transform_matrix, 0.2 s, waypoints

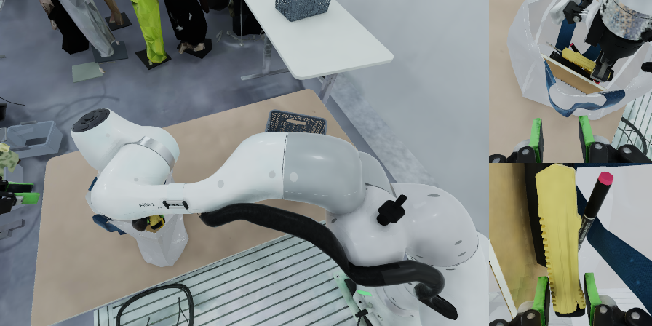R 418 199 137, -14 5 -99, 0 -100 -5, 29. L 467 381 339, 17 -57 -81, -85 -51 17, 33. Camera 133 20 774, 48 -17 -86, -35 -94 -1
right matrix: 0.989 0.005 -0.145 0.418 0.012 -0.999 0.050 0.199 -0.144 -0.051 -0.988 0.137; gripper: 0.029
left matrix: 0.506 -0.845 0.172 0.467 -0.651 -0.505 -0.566 0.381 0.565 0.175 -0.806 0.339; gripper: 0.033

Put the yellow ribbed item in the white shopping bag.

right matrix: 0.990 0.004 -0.144 0.418 0.011 -0.999 0.047 0.197 -0.144 -0.048 -0.988 0.141; gripper: 0.000
